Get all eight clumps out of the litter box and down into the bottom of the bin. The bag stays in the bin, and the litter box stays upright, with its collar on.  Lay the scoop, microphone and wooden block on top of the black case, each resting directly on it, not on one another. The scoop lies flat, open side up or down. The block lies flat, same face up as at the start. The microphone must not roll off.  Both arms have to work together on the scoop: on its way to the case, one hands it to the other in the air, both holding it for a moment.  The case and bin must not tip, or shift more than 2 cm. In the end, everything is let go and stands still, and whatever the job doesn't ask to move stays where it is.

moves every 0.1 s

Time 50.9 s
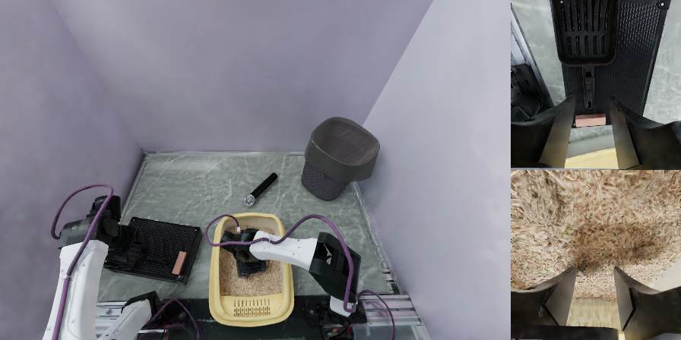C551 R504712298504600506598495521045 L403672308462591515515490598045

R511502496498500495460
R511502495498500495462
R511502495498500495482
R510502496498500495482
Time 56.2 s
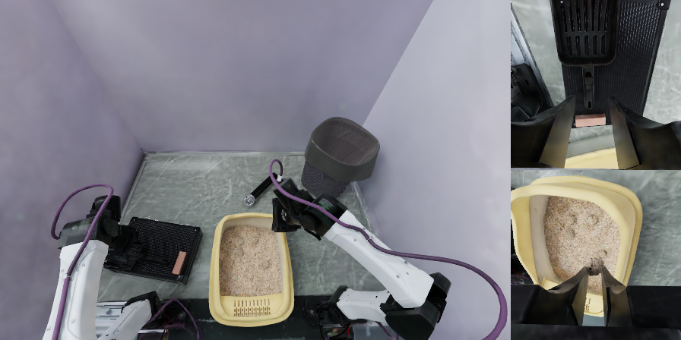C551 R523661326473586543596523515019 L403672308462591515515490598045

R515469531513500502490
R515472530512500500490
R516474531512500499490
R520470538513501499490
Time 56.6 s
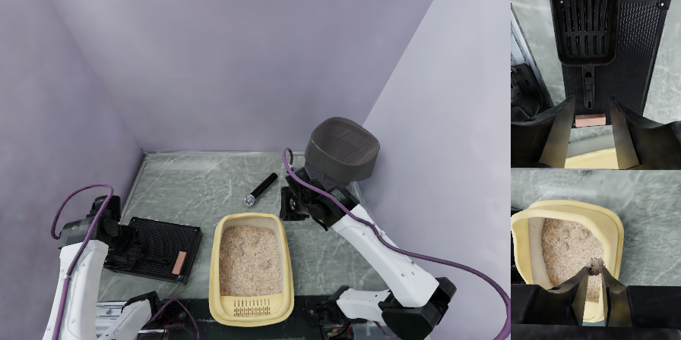C551 R529656334475583550597521513019 L403672308462591515515490598045

R516474532512500500490
R515474532512500500490
R515473532513499499490
R519469539514500499490
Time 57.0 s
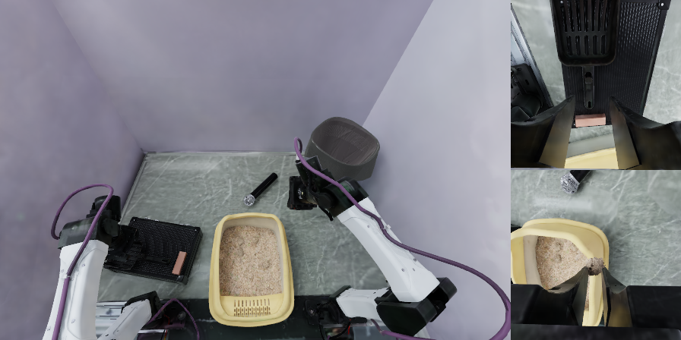C551 R536652342479581555598518511019 L403672308462591515515490598045

R514472532513500500490
R514472533513500500490
R514470534514499500490
R519466542515500500490
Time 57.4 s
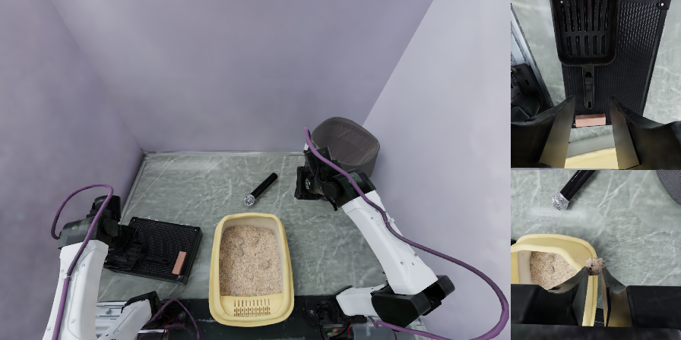C551 R543647349484578560599514508019 L403672308462591515515490598045

R514470535514500500490
R512469535514499500490
R512468536515499500490
R517463543517500500490
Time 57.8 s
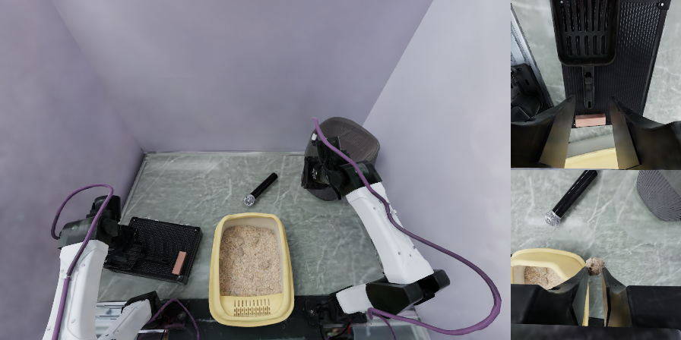C551 R549643358488575565599512506019 L403672308462591515515490598045

R514468536515500500490
R514468536515499500490
R514467538516499500490
R519463544518500499490
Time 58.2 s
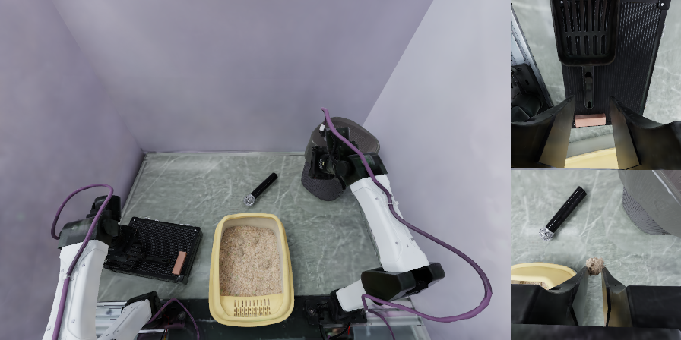C551 R556640366491572569600509503019 L403672308462591515515490598045

R514468537516499500490
R514469538517499499490
R516470539517499499490
R521468546519500499490
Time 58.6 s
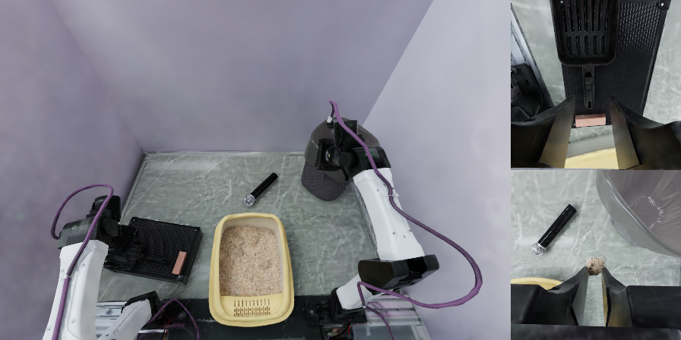C551 R563637374495568573600507500019 L403672308462591515515490598045

R525468551520501498490
R526470552520501498490
R524470552520500497490
R515470540519499498490
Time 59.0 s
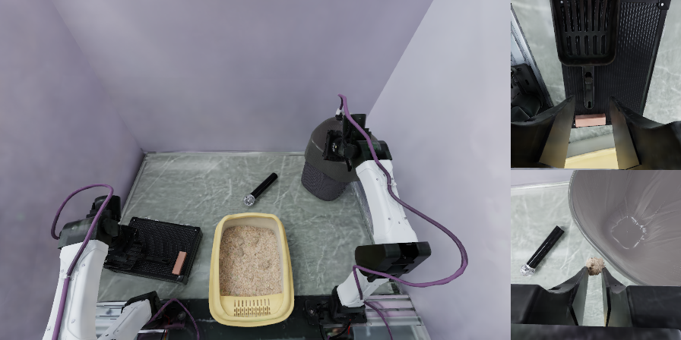C551 R572637386501563578600505495019 L403672308462591515515490598045

R516468540519499498490
R517467541520499498490
R523467548520500497490
R518470540518500497490
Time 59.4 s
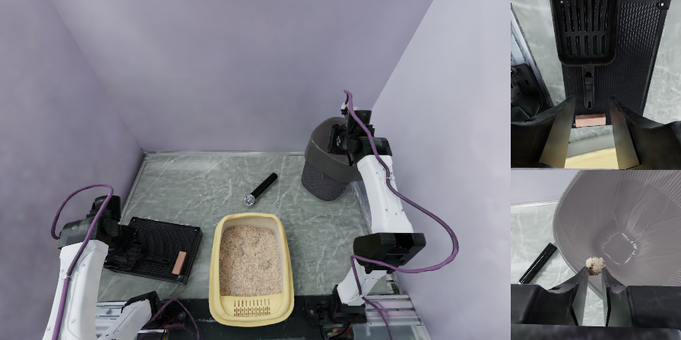C551 R579636395504557582600503493019 L403672308462591515515490598045

R519470540518500497490
R519468540519500497490
R524464546521500496490
R527473548518501496490
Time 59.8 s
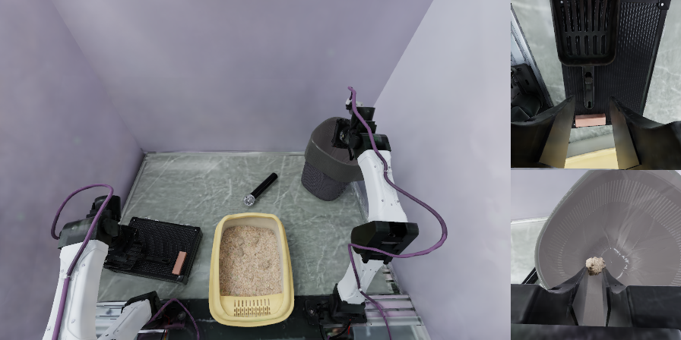C551 R585636405508552585599502490019 L403672308462591515515490598045

R528483546515501496490
R519484536513500497490
R511495526508499498490
R507501519505498498490
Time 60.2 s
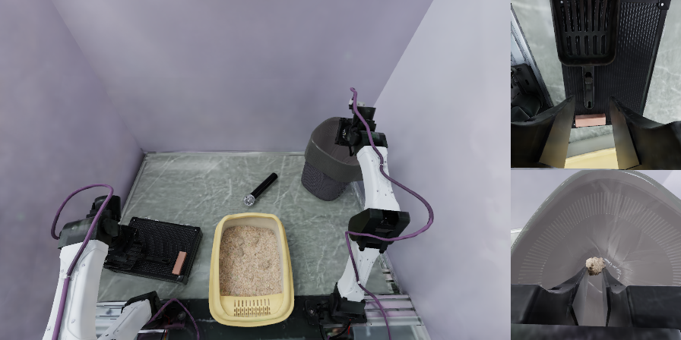C551 R592642413511552584599501486019 L403672308462591515515490598045

R505501516504498499490
R504509514501498499490
R504517511498498500490
R503520508496498500490
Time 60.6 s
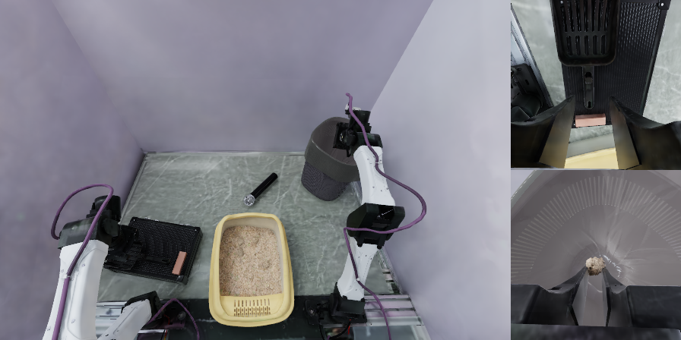C551 R594652414511559580599500486019 L403672308462591515515490598045

R501512507
R501507507500498500490
R501502508501498500490
R501503508501498500490
